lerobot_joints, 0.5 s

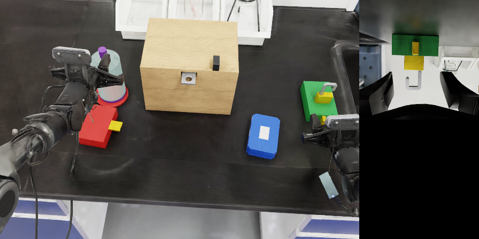R joints -12 130 -64 -22 -46 10, 560 -364 67, 96 6 -25, -7 100 -3, 61. L joints -8 122 -82 -9 -23 7, 616 229 188, 97 -8 -21, 8 100 0, 36. Camera 17 -17 816, 56 4 -82, 7 -100 0
{"right_j1.pos": -11.7, "right_j2.pos": 130.2, "right_j3.pos": -63.8, "right_j4.pos": -21.6, "right_j5.pos": -46.0, "right_j6.pos": 9.8, "right_grip.pos": 69, "left_j1.pos": -8.5, "left_j2.pos": 122.2, "left_j3.pos": -82.3, "left_j4.pos": -9.2, "left_j5.pos": -23.1, "left_j6.pos": 6.9, "left_grip.pos": 41}

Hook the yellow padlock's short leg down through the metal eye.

{"right_j1.pos": -12.5, "right_j2.pos": 132.4, "right_j3.pos": -62.5, "right_j4.pos": -18.9, "right_j5.pos": -53.1, "right_j6.pos": 9.2, "right_grip.pos": 70, "left_j1.pos": -8.5, "left_j2.pos": 122.2, "left_j3.pos": -82.3, "left_j4.pos": -9.2, "left_j5.pos": -23.1, "left_j6.pos": 6.9, "left_grip.pos": 40}
